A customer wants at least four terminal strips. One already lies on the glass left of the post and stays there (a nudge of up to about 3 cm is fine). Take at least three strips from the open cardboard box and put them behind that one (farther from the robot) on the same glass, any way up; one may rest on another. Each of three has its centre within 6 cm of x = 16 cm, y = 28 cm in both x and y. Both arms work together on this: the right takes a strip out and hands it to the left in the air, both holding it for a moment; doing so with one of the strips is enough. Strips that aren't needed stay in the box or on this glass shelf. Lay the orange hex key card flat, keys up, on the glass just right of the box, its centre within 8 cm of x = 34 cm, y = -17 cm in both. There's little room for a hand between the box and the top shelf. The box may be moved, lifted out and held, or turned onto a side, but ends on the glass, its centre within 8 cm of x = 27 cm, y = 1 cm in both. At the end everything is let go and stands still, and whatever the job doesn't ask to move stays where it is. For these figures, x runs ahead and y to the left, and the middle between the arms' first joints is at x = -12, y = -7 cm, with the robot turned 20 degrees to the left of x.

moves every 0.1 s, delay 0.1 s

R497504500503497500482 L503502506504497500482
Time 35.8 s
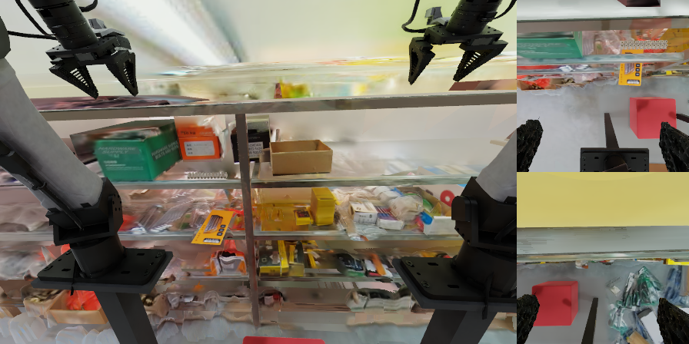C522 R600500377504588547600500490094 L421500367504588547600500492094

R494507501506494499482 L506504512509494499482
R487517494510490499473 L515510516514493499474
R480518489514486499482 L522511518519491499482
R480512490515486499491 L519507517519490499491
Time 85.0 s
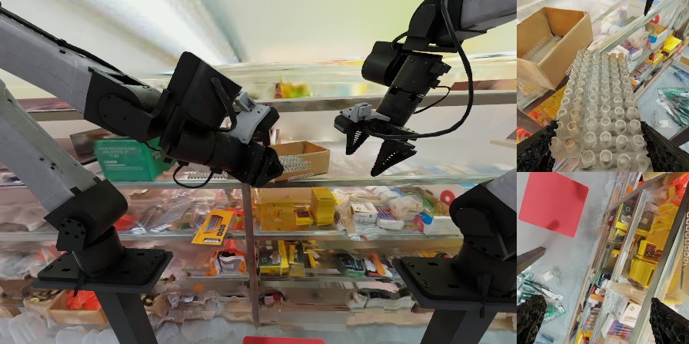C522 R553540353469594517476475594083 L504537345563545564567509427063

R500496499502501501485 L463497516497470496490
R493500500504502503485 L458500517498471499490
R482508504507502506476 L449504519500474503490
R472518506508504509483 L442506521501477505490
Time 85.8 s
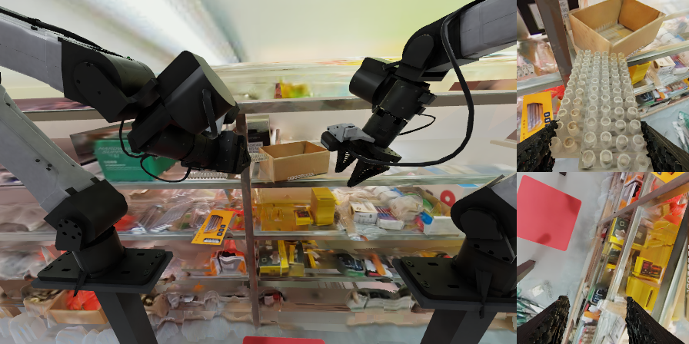C522 R543549351460589521477468592043 L485534350538547579591495459063

R464514524515509512500 L448503526506486508490
R463514527517510511500 L451508528507488511490
R465515528517511510500 L454512528508490514490
R466515529519512509500 L463512530509493513490
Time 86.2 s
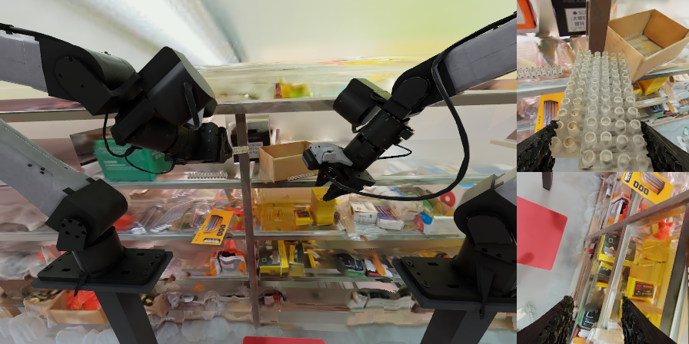C522 R532558352453583528481459589040 L475532357530546584595491471063

R465514531521512508500 L473509531509496509490
R465512531521512508500 L483508531508498506490
R465510532522512508500 L489507530508500505490
R464507533524512509500 L492507530508501504490
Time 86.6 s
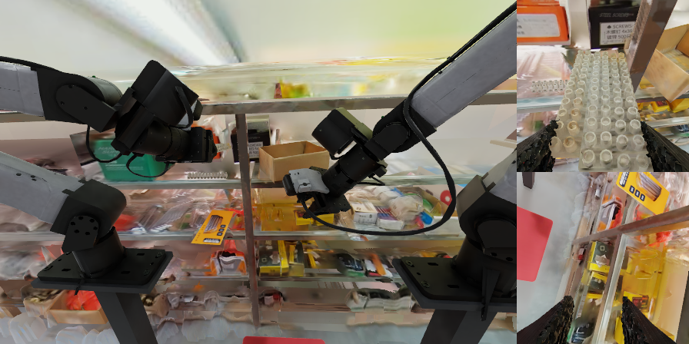C522 R522570354452579538483449584040 L464533367520540589598494481063

R464506532524512510500 L493508529508501503490
R464506531524512510500 L493507529508501502490
R464504530524512511500 L494504530508501500490
R464501529524512511500 L493502530508501499490
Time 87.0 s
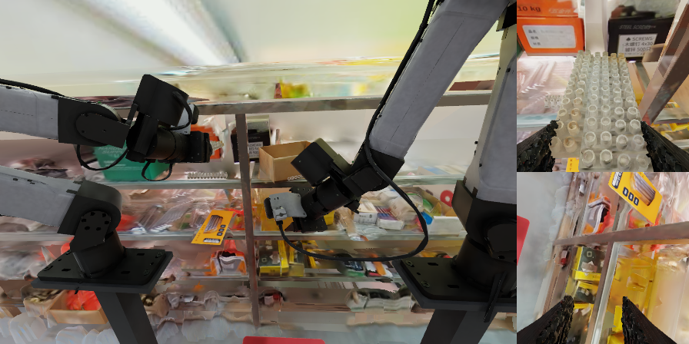C522 R512581356453573550484438576040 L459535377513534593599496487063

R460498530524512512504 L495504529507501500490
R455495532524512514500 L498506528507502500490
R457496530522511513500 L499505526507502500490
R460499526521511511507 L501505526507502500490
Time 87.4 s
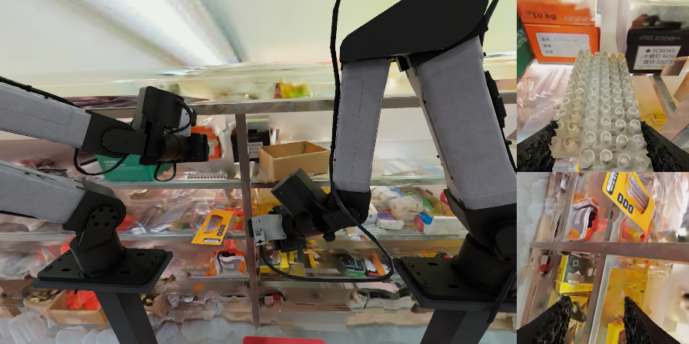C522 R501590359453563561486426566043 L454538387507531595600497494063

R462500523520511509507 L502503525507502499490
R464503521518510507500 L503501524508503499490
R466505520517510505507 L503502523507503499490
R468508519517510503506 L503503522507503499490
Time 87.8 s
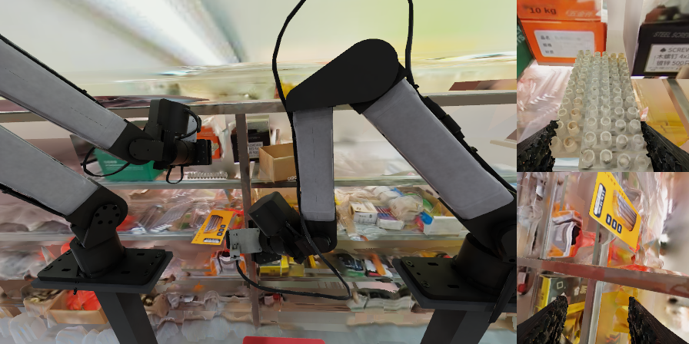C522 R488596363452552570493417556051 L453543395504530595600499497063

R470510517516510502500 L503503522506503500490
R471513515515509500507 L503503522505503500490
R472514514515509499507 L503501523505503500490
R473515514515509499500 L504498524505503499490
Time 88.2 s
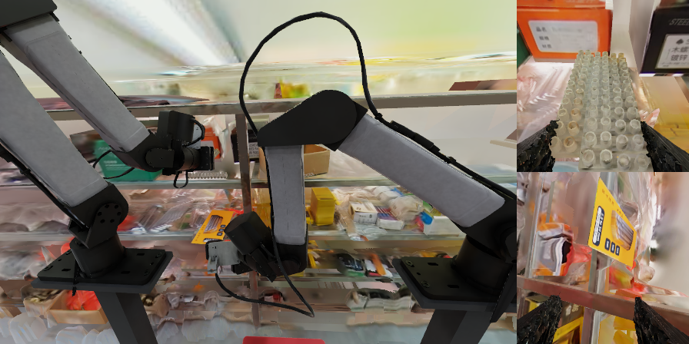C522 R477602365453544576495412548058 L453549400502532595600500498063

R475517513514510498500 L505496524505503499490
R476520512514510497500 L505497524504503499490
R482517512512509496500 L505497520503503500490
R489516510510509495500 L503499521501503500490
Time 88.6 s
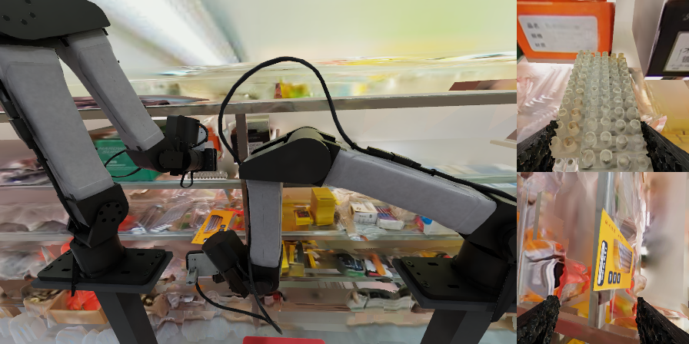C522 R462609367454533582498407537062 L453552408501533594600500499063

R496515509509509494500 L503501522501503500490
R501510508507508495500 L502504521499503501490
R507507506506507496500 L502508516498503501490
R511505505504507496500 L501508510497504501490
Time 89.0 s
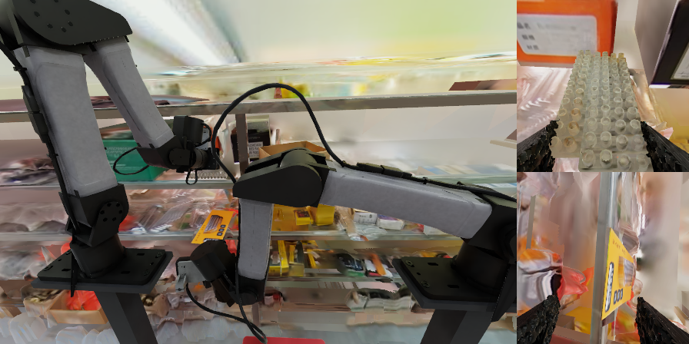C522 R457612368455529585497405532062 L453554414500534594600500500063

R511504506504507497500 L501512505496504501490
R510504505504507498500 L500515502495504502490
R510504505503507498500 L500518500494503502490
R509504505503506498500 L500515500495503502490
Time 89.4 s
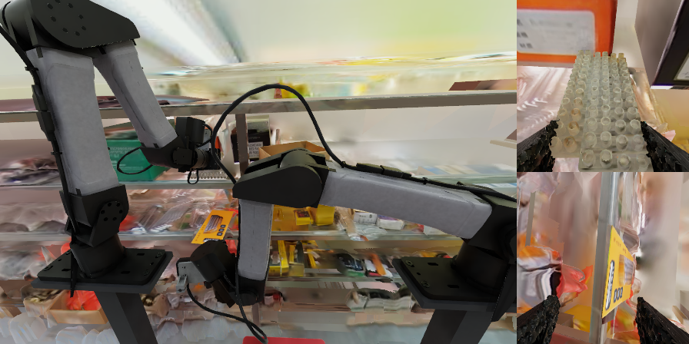C522 R457612368456529585497405531062 L453556416501536593600499499063

R509503505503506498500 L499512500496503501490
R509503505503506498500 L499508500497503501490
R509503505503506498500 L499507500497502501490
R509503505503506498500 L500506500498502501517
